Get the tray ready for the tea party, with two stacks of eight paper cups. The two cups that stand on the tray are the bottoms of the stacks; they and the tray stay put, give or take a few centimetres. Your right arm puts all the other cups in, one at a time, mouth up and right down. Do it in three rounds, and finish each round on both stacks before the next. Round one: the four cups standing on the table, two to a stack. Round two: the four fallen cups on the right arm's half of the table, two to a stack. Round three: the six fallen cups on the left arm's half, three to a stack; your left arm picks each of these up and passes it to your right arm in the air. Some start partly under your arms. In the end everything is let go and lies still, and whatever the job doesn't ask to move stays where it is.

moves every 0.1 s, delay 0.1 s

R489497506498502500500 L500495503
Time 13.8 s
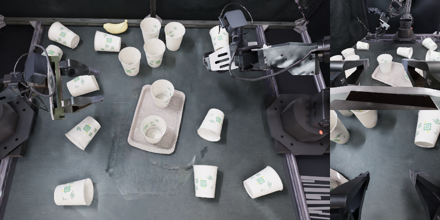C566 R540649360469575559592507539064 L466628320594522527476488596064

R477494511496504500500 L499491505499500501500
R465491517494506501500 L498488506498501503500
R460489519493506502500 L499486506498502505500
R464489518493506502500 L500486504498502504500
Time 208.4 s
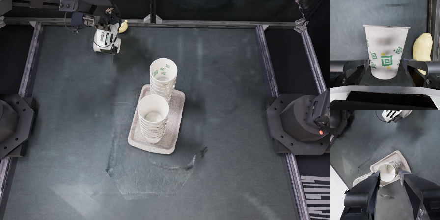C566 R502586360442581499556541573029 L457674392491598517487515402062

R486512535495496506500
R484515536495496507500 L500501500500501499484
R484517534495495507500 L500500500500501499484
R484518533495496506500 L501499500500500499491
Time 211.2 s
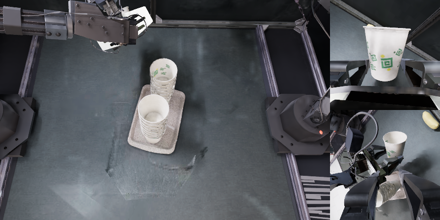C566 R492596380430570484538555574029 L480635375494573568410525465056

L519466486513519506490
L518467486513519506490
L518468485513519506490
L517471485512518506490
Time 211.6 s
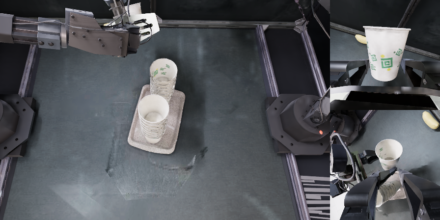C566 R492596380430570484538555574029 L486627370503563577402518489056

L515474487511515506490
L513477489509513504490
L510479493507510502490
L508480496506507501490
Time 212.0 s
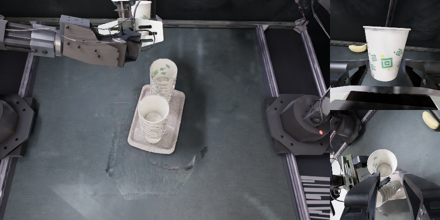C566 R492596380430570484538555574029 L490621367511557582401511506056

L507482498505506501490
L506482498505505501490
L507481498505505500490
L507480497504505499490
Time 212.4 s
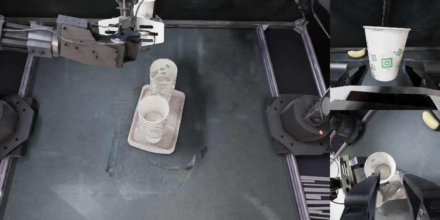C566 R492596380430570484538555574029 L491619367513554583401506511056

L508480497504505499490
L507482498503504498490
L506485497502502497490
L506486497502502497490
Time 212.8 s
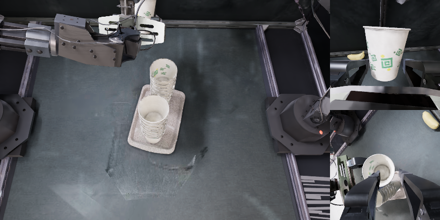C566 R492596380430570484538555574029 L491617367515553584401504515056

L505486497502501497490
L505486498502501496490
L505488497501501497490
L504491497
L502493499
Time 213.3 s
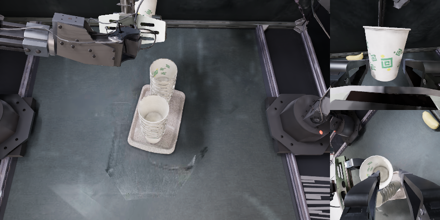C566 R492596380430570484538555574029 L493615366516551584401506516056

L501497500
hold
hold
hold
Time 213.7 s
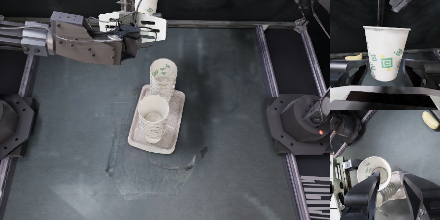C566 R492596380430570484538555574029 L493614366517551584401506516056

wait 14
R500510494
R500519488498500500500
R497522485
R494517485500501502500
R494514487
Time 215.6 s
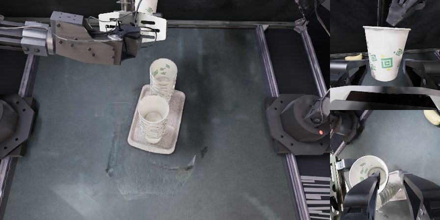C566 R490604377430570483539557573029 L493614366517551584401506516056

R494514490
R496510492501500502500
R496508494
R499502497
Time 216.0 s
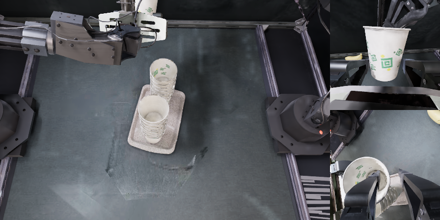C566 R488608375429569484538557573029 L493614366517551584401506516056

R500499496
R502498496501500501471
R502499497501500501471
R502499497501500500484
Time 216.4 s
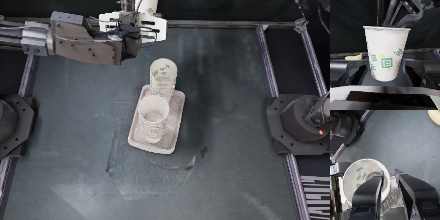C566 R487608374428567484537557573005 L493614366517551584402506516056

R503501499
R503501500
R503501500
R502502501 L498501501501500500514
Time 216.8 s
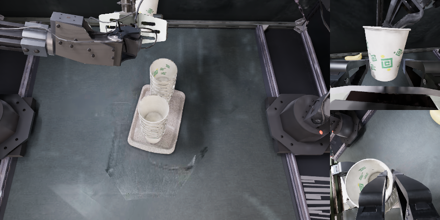C566 R487608374428567484538557573005 L493614365517551584402506517056

R502501501 L499500502501500499508
R501502501 L498501502500500500505
L498503500
R499498499 L498502500
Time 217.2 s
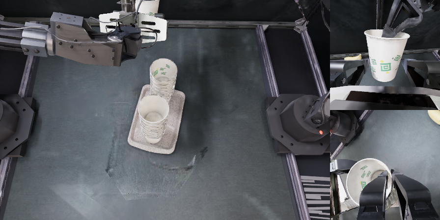C566 R488609374429569485538556574004 L493613366518550585402507516062

hold
L499497492
L499492485500501500500
L498485473500502499500
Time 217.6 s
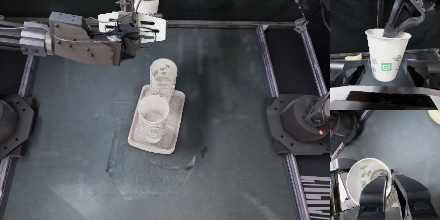C566 R488608374428568485538556573004 L492613365517551584401507516062

L497480465
L499485470
R501497493502499500497 L491486474
R503496486503499499497 L482484475
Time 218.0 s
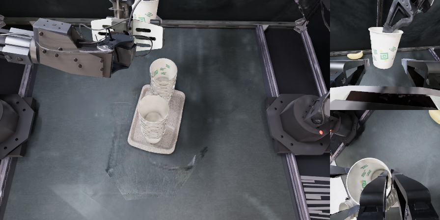C566 R488608374429568485538556574004 L491608355519551584402508517062

R503494485504499500498 L480487478
R504492474506499499498 L476490477
R507493468509499499498 L471493479
R506493467509498499498 L473493482
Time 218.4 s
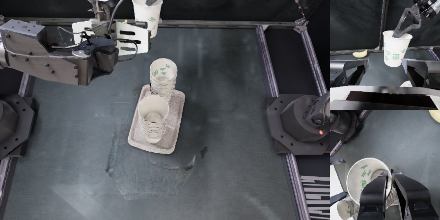C566 R490606367429570489538550578004 L482603348519551584402508517062

R508494465511499499498 L475495484500500502500
R511496465513500498498 L475497487
R511496466514499499498 L478498488500499502500
R510498468513499499498 L487501492
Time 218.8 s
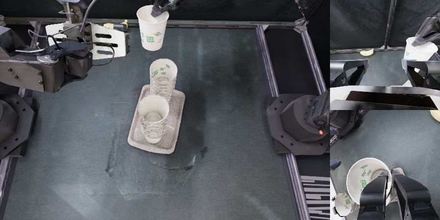C566 R494604355430571499537538585003 L473600344518551584402508517062

R510501474512500499498 L496503495
R509503479510500499498 L501504496
R507503483508499499498 L501504497
R506503487507500500498 L502504496
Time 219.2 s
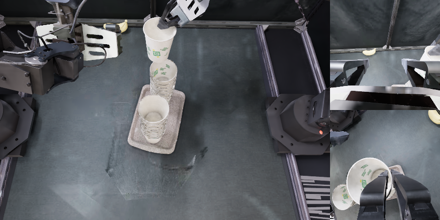C566 R498603346430571507536527589003 L471600344518551584402507516062

R503503491505500500498 L502504496
R502505493506500500498 L502504497
R503509495506501499498 L502503499
R504511496507502499498 L501503499
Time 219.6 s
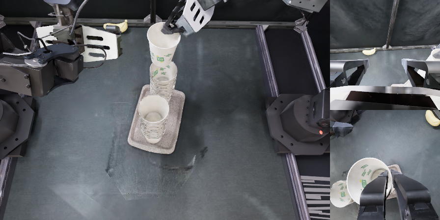C566 R500603344429570513537521591003 L472600343518551584402507516062

R503511496508502499498 L501502499
R503510496509502499498
R502509496507501499498
R500506497504500499498
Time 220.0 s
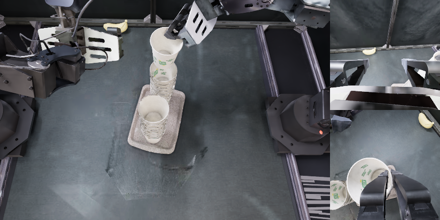C566 R501605342429568521539512591003 L472601343517551584402506516062

R499506500
R498505500
R498506500
R498506500
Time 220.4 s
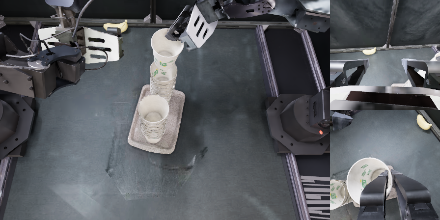C566 R502605342429567522539511592003 L472601343517551584402506516062

R498505499
R499504499
R499504500
R499504500
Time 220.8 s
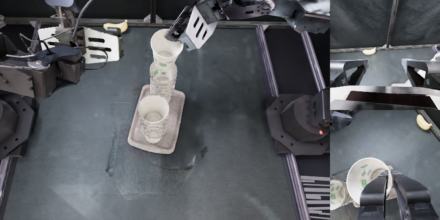C566 R501606342430568522539511592003 L472601343517551584402506516062

hold
hold
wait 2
R498502503495500499498
R496504507491502499498
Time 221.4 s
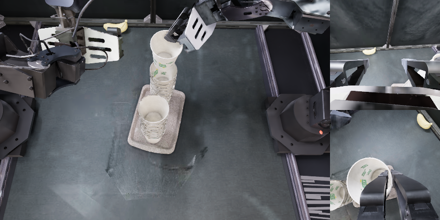C566 R501608341430569520538512592003 L472601343517551584402506516062

R498509504491501498498
R501513499493500498498
R501517497496499499498
R502522499
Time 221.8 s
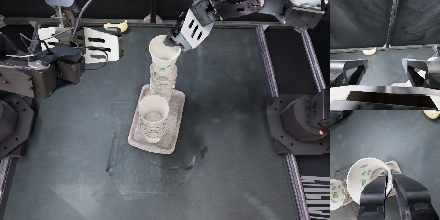C566 R501613342433573514540519590003 L472601343517551584402506516062

R501522501
R500521502
R500518502
R500517502
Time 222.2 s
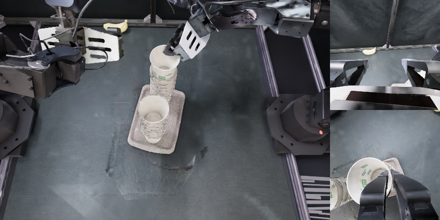C566 R501620341433573513539520590003 L472601343517551584402506516062

R500515502
R500513502501500501498
R500510503
R499506503
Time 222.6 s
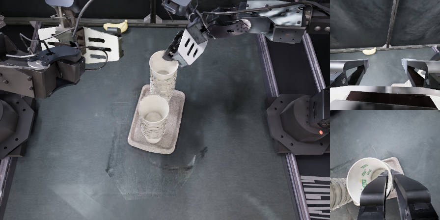C566 R501625341432572514539520590003 L472601343517551584402506516062

R500503502
R500501502
R500500501500500501523
R501501501500500501523
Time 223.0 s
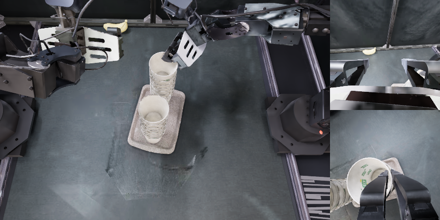C566 R500626342432572514539520590016 L472601343517551584402506516062

R501499502500500501516
R501499502
R501498502
R501498502
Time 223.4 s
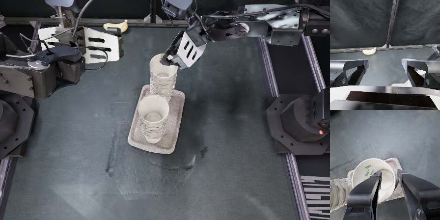C566 R500626341432572513539520590024 L472601343517551584402506516062

R500497501
R499489502
R497479501501500502500
R497462501501500504500
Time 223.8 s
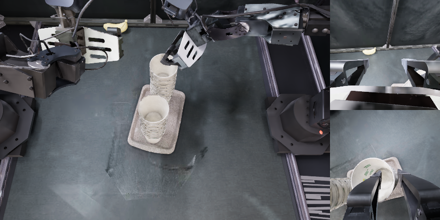C566 R501625341432572513539520590024 L472601343517551584402506516062

R498450502502500504500
R512458497501500503539
R526472493500500501539
R534482490499501500525
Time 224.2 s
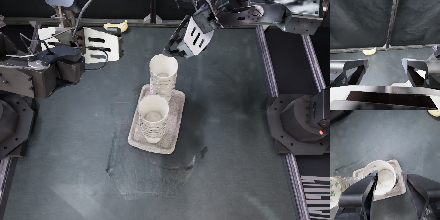C566 R506611340430570514538520590060 L472601343517551584402506516062

R537491490499501499506
R535495490
R530497491
R524498493
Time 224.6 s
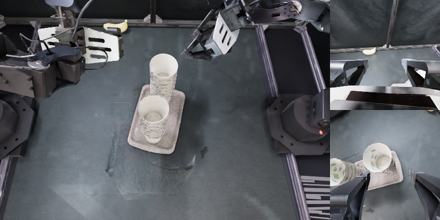C566 R517608337430570514538520590063 L472601343517551584402506516062

R520501495
R516502495
R513503497
R510504497
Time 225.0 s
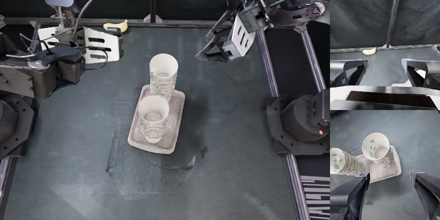C566 R523607336430570514538520590063 L472601343517551584402506516062

R508502498
R508503498499500498500
R508504498
R507504498
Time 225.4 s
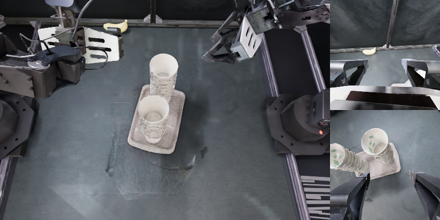C566 R526607335430570514538520590063 L472601343517551584402506516062

R504503498
R501504499
R500505500
R499504500
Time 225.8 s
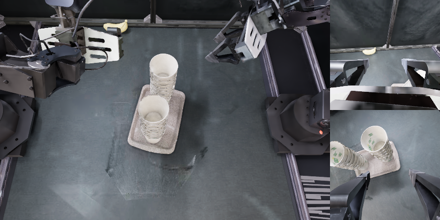C566 R527607335430570514538520590063 L472601343517551584402506516062

R500504500
R499504499
R499504500
R499504500
R500503500
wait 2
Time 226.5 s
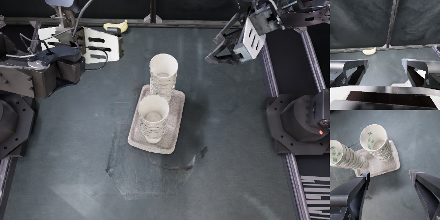C566 R527608335431571514538520590063 L472601343517551584402506516062

hold
hold
hold
hold
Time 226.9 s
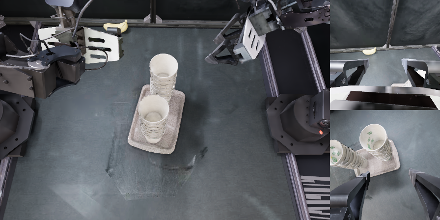C566 R527608335431571514538520590063 L472601343517551584402506516062

hold
hold
hold
hold
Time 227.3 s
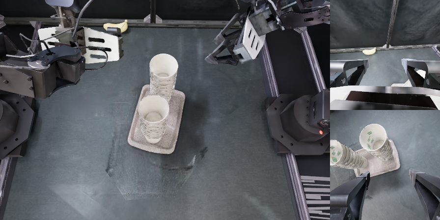C566 R527608335431571514538520590063 L472601343517551584402506516062

hold
hold
hold
hold
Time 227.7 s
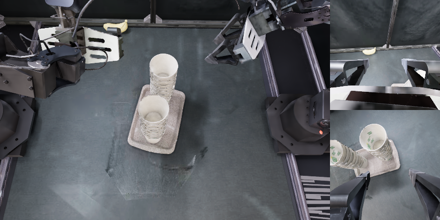C566 R527608335431571514539520590063 L472601343517551584402506516062

done
